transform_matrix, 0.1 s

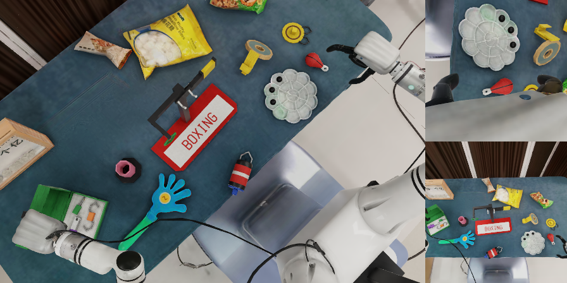R 286 -374 150, 35 41 -84, 91 4 40, 105, tips -2 71 141, -9 166 143, -18 69 92, -34 75 80, -51 77 69. L 514 477 135, 25 -6 -97, 90 39 21, 32, tips -1 96 120, 17 125 146, 20 69 88, 37 74 78, 53 77 69. Camera 256 158 1052, 13 -14 -98, -69 -73 1
right matrix: -0.198 0.914 0.353 0.286 0.912 0.040 0.409 -0.374 0.360 0.403 -0.842 0.150; gripper: 0.105; thumb: -0.002 0.071 0.141; index: -0.009 0.166 0.143; middle: -0.018 0.069 0.092; ring: -0.034 0.075 0.080; little: -0.051 0.077 0.069
left matrix: -0.364 0.898 0.246 0.514 0.920 0.388 -0.055 0.477 -0.145 0.206 -0.968 0.135; gripper: 0.032; thumb: -0.001 0.096 0.120; index: 0.017 0.125 0.146; middle: 0.020 0.069 0.088; ring: 0.037 0.074 0.078; little: 0.053 0.077 0.069

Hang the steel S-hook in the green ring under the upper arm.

left matrix: -0.401 0.903 0.157 0.497 0.909 0.413 -0.057 0.466 -0.116 0.119 -0.986 0.112; gripper: 0.030; thumb: -0.001 0.096 0.121; index: 0.017 0.126 0.146
